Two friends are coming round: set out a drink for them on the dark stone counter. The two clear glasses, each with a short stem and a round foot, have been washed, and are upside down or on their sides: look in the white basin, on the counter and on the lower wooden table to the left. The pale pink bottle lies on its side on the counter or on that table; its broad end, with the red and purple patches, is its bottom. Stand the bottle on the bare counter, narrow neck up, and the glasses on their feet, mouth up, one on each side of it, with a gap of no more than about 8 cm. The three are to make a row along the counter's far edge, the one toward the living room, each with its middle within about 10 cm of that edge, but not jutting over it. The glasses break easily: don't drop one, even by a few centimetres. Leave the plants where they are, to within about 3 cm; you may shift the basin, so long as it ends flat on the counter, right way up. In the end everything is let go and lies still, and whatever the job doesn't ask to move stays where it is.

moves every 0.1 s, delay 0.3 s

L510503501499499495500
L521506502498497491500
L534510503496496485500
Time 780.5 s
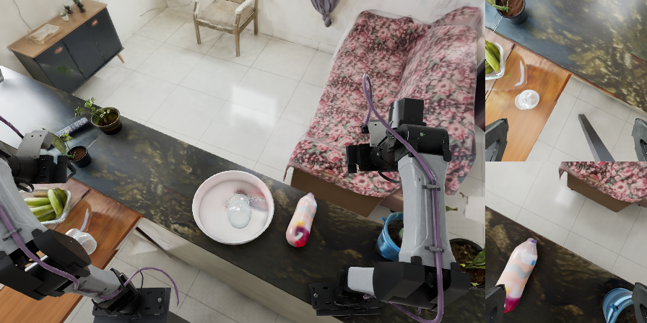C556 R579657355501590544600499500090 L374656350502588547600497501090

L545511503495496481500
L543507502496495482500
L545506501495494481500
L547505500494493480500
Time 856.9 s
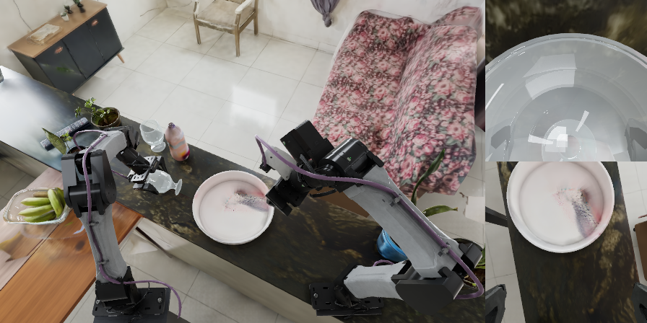C556 R521656336465589529562499579089 L423721379546588489524499597080

L501457500514509518500
L503449501518511521500
L506449501519511523500
L504454500518510524500
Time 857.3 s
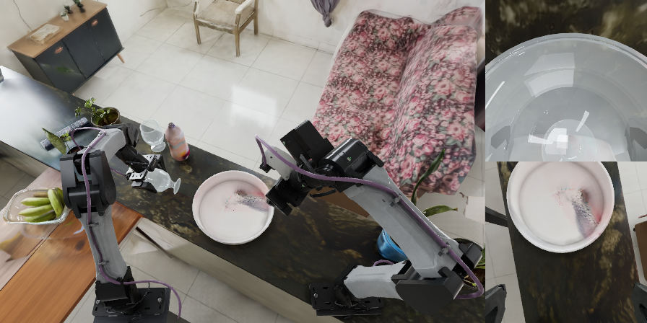C556 R521656336465589529562499579089 L422719379543590489525500597080

L504460502517510524500
L504463504517509525500
L506463508518509525500
L508459513520508525500
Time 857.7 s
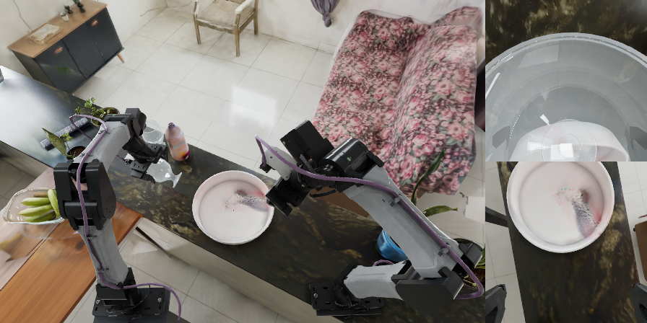C556 R521656336465589529562499579089 L426702380523597503540488591080

L512457519523508524500
L514456523525508524500
L517459526526507524500
L519462530527507524500
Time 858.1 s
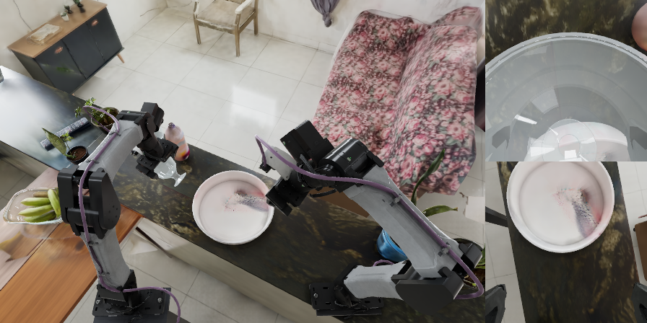C556 R521656336465589529562499579089 L432696380504599510554489584080

L521468533529507523500
L522475536529507523500
L522484538529507523500
L522492539528507524500
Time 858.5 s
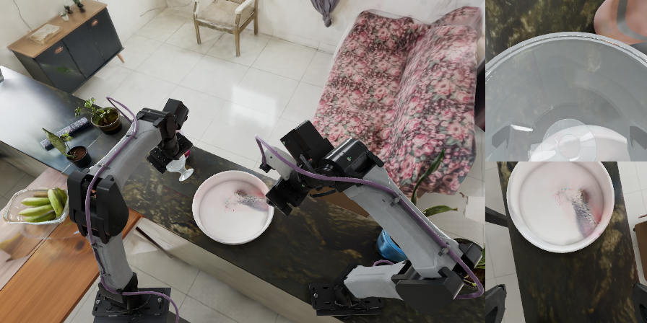C556 R521656336465589529562499579089 L441689383486596525567490574080

L522501539528507525500
L522505537527508525500
L520507536528508524500
L520505535530508523500
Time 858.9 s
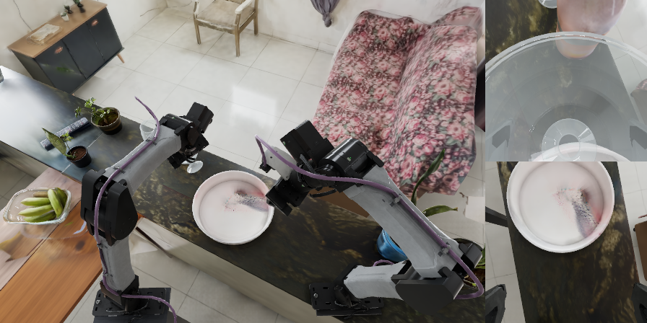C556 R521656336465589529562499579089 L450687390473585545577491563080

L516507531526504517500
L513506527522501511500
L509504523518498506500
L506501518516497503500
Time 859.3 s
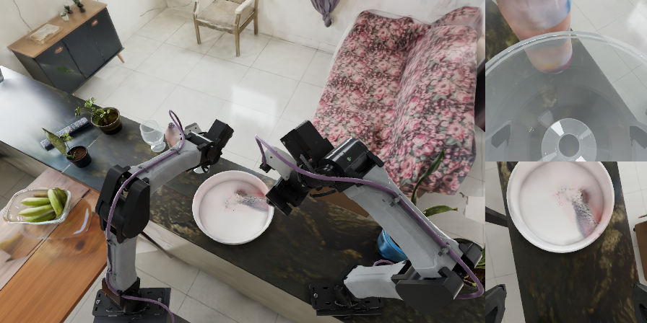C556 R521656336465589529562499579089 L456696395465574558585500553080

L504500515514497503500
L504498512513497503500
L502497510512497503500
L501497507511497503500
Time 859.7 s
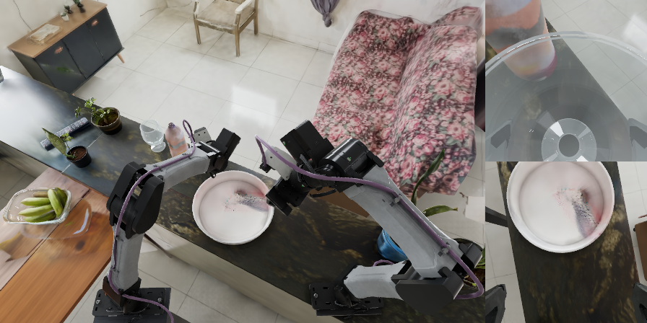C556 R521656336465589529562499579089 L460704400462566565587502549080

L500496506511497503500
L499497506511497503500
L499497506510497503500
L499496506510497503500
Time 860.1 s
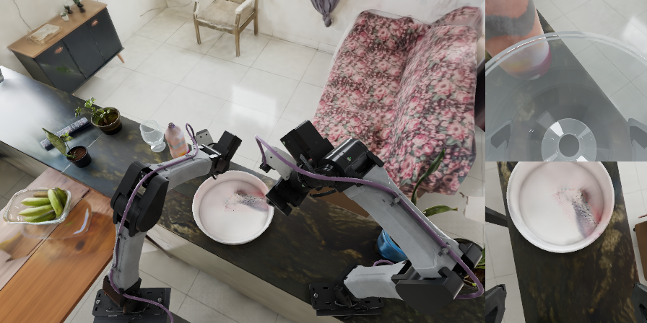C556 R521656336465589529562499579089 L461707400462565565587501549080

L500493507510497503500
L500490506511497503500
L499489506511497503500
L499488506511497503500
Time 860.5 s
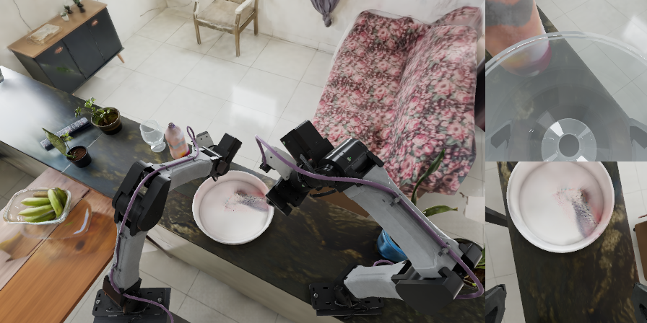C556 R521656336465589529562499579089 L461710400462565565587502549080

L499488506511497503500
L499488506510497502500
L499488506508498502500
L498490505506498501500
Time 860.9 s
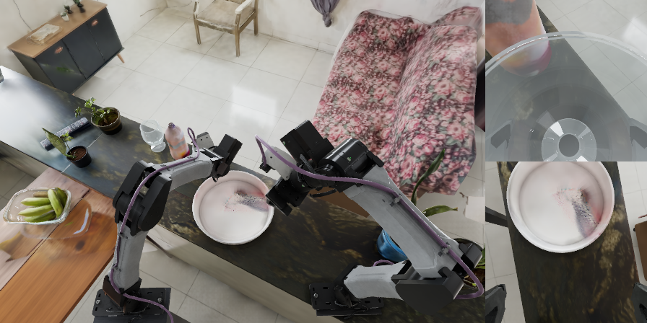C556 R521656336465589529562499579089 L461710400461564566587502550080

L498493504504498501500
L499496502
L499498500
hold
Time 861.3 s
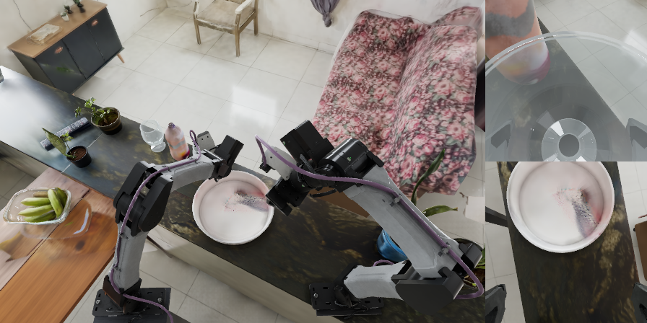C556 R521656336465589529562499579089 L461708402459559570586500551080

hold
hold
L501504500
L501507500
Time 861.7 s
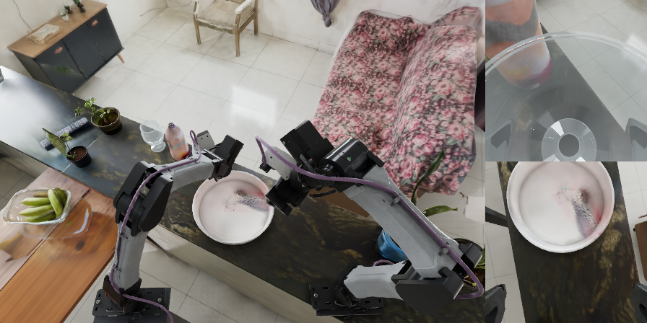C556 R521656336465589529562499579089 L460708402458557570586500552080

L501508500
L500511500
L500514500
L500516500
L500517500
L499516500498501500500
L499513499
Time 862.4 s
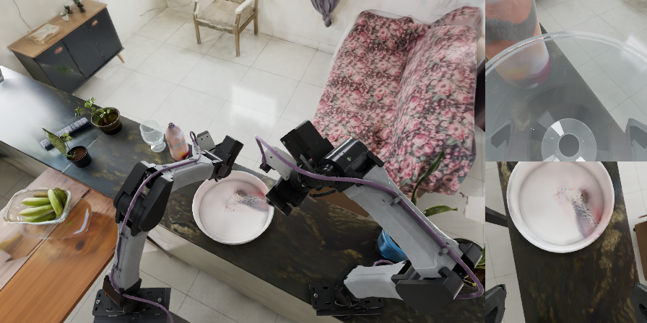C556 R521656336465589529562499579089 L461708402458557571586499552080

L499510500
L500508500
L500508500
L500508500
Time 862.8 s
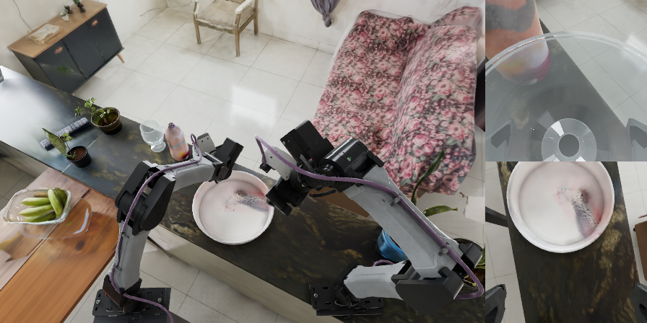C556 R521656336465589529562499579089 L460711402458557571586499552080

L500508500
L501508499
L501507499
L501505499
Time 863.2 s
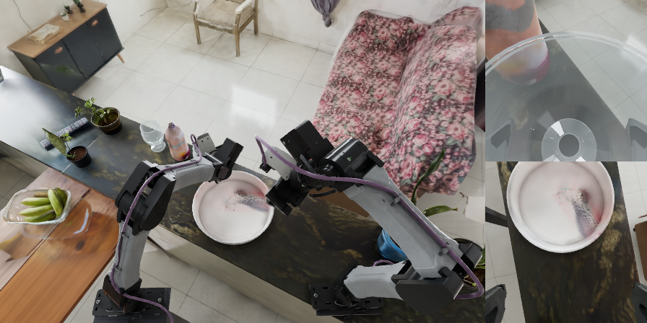C556 R521656336465589529562499579089 L460711402458557571586499552080

L501503500
L502503499
L501503499
L501502499
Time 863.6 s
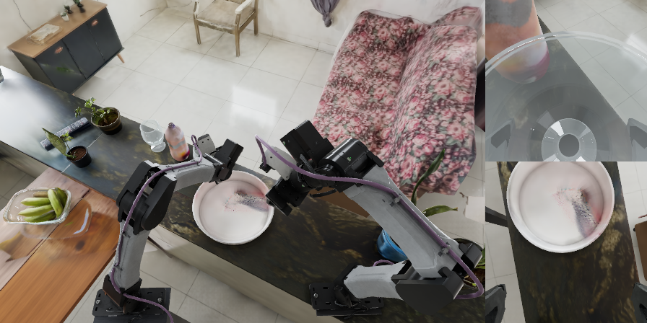C556 R521656336465589529562499579089 L460712402458557571586500551080

L501502499
L501502499
L501502499
L500502499
L500502499
L500502499
L501502499499500499514
L501502499499500499510
L500502499499500500507
hold
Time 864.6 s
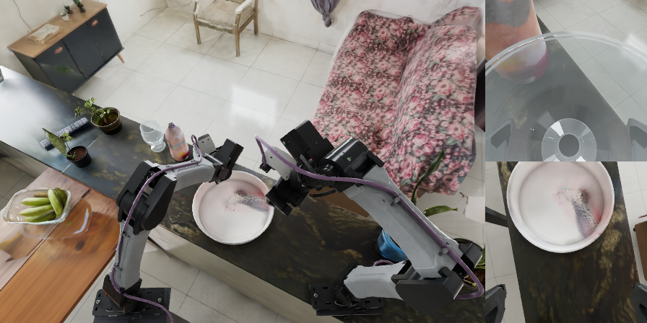C556 R521656336465589529562499579089 L461712402459557571586500551081

L498499500
L498499500
L500496497
L501493493
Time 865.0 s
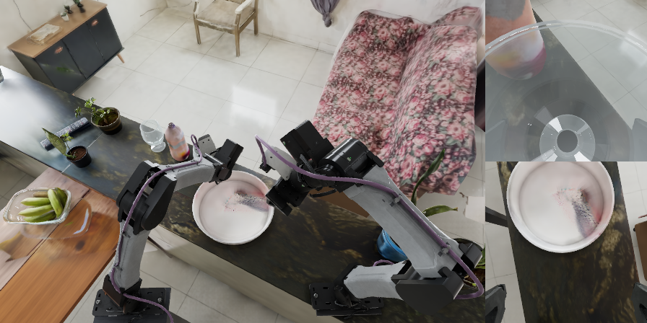C556 R521656336465589529562499579089 L461713402460559570587499550089

L504486487
L507479482
L510471478
L510462476503498500500
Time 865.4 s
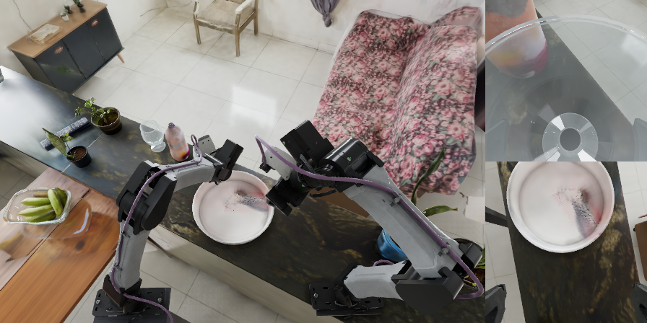C556 R521656336465589529562499579089 L461713401459560569586501550089

L510452474505497499500
L511447473505496499500
L510449477506497499500
L508454482506497499500
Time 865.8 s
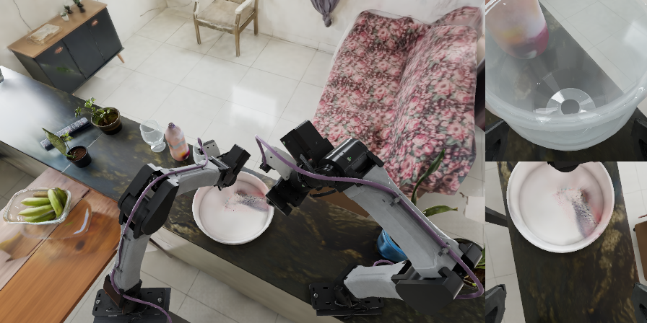C556 R521656336465589529562499579089 L466712394459562567587504549089

L500465489505497499500
L496473495505497499500
L494476499505497499500
L496476501506498499500
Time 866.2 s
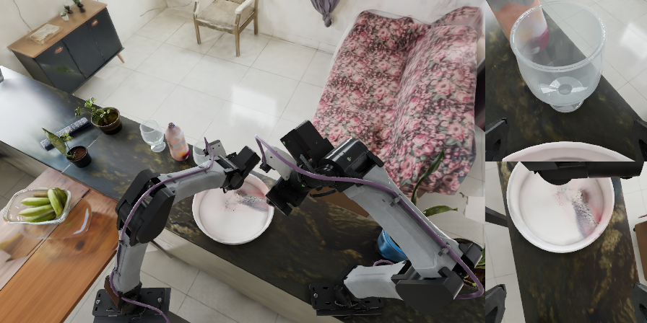C556 R521656336465589529562499579089 L471703387460561568587502549089

L496476502506498499500
L497475502506498499500
L497478502506498499500
L499484502504499499500
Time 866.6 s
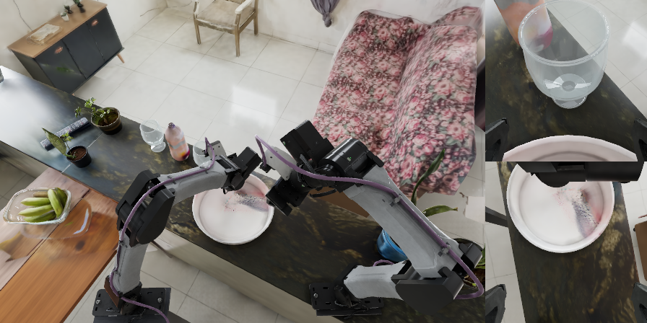C556 R521656336465589529562499579089 L471703386459562567587503550089

L499493501
hold
L501503500
L501503500
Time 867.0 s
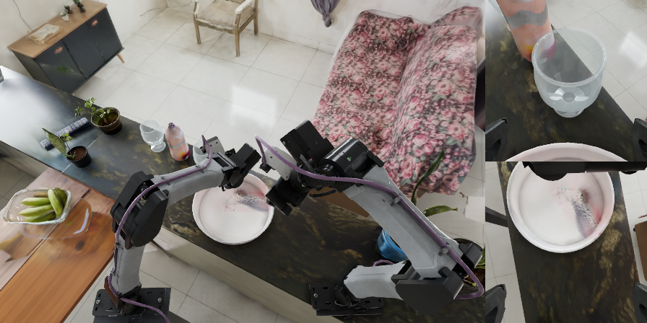C556 R521656336465589529562499579089 L470697386459558570586499551089

L501503500
L501503500
L501503500
L501502500
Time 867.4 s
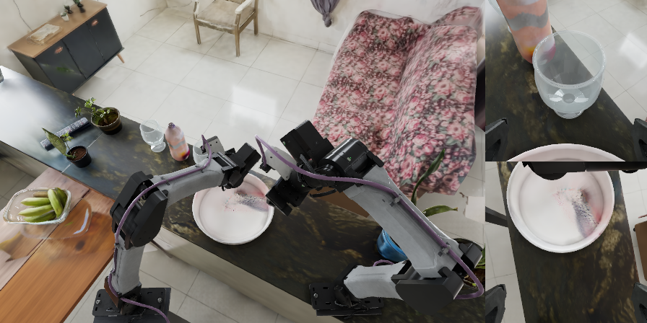C556 R521656336465589529562499579089 L470696386458558570586499551089

L500502500
L500503500
L500503500
L500503500
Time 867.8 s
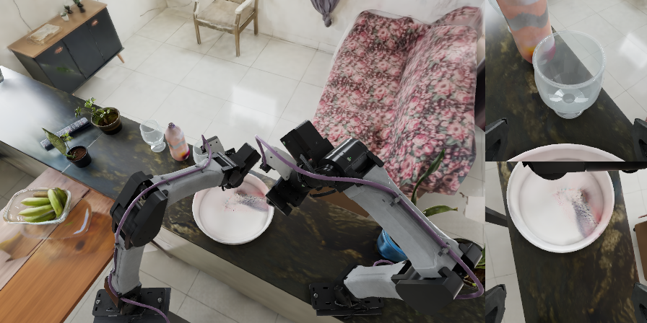C556 R521656336465589529562499579089 L470696386459558570586499551089

L500503500
L500503499
L500503499
L500503499
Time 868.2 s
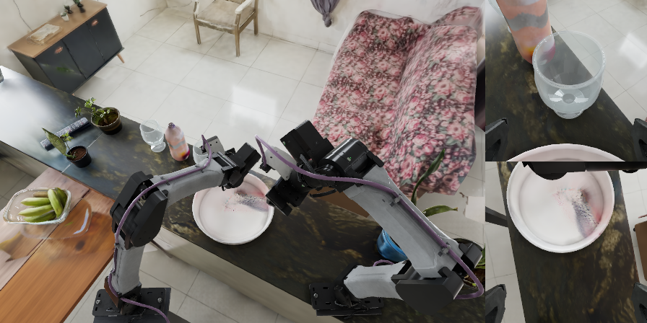C556 R521656336465589529562499579089 L470696386459558570586499551089

L500503500
L500503500
L500502499
L500502499
L500502499
done
